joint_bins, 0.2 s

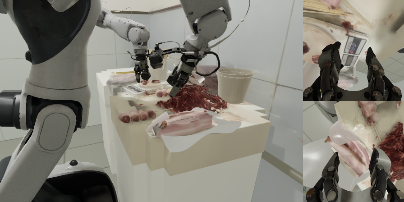R joints 49 -43 -73 -101 -102 -29 -50, 321 -261 163, -26 39 -88, 49 84 22, 67. L joints 9 -42 7 -106 17 1 -70, 360 188 92, 3 -3 -100, -86 -51 -1, 49. Camera 14 -831 355, 35 87 -34, 93 -37 0

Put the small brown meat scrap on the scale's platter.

128 128 128 128 128 128 128 143 133 118 127 122 128 156 128 94
